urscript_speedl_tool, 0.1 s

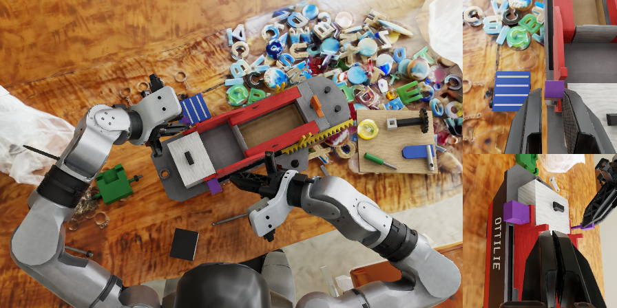R 8 700 116, -85 46 26, -24 -77 60, 0. L -87 714 227, 65 71 28, 40 0 -92, 13. Camera 846, 0 97 23, 100 0 0

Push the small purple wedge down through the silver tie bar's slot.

speedl(in_tool([0.023, -0.054, -0.002, 0.06, 0.04, -0.04]), a=5) # right
rq_move(255) # right
speedl(in_tool([0.000, 0.000, 0.000, 0.00, 0.00, 0.00]), a=5) # left
rq_move(255) # left
